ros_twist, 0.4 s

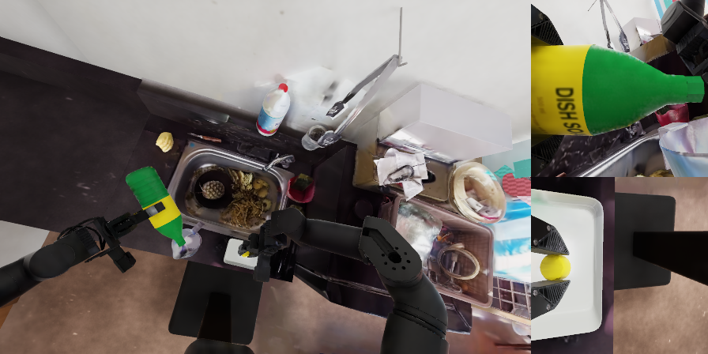R 213 -28 37, -36 22 -91, 5 98 21, 29. L 328 278 221, 70 -72 0, 23 21 -95, 84. Camera 295 59 900, 28 -11 -95, 22 -96 17

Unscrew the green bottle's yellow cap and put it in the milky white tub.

right_twist: {linear: {x: 0.000, y: 0.001, z: -0.013}, angular: {x: 0.00, y: 0.01, z: 0.01}}
right_gripper: {position: 0.043}
left_twist: {linear: {x: -0.028, y: -0.027, z: 0.040}, angular: {x: 0.40, y: -0.40, z: -0.01}}
left_gripper: {position: 0.042}
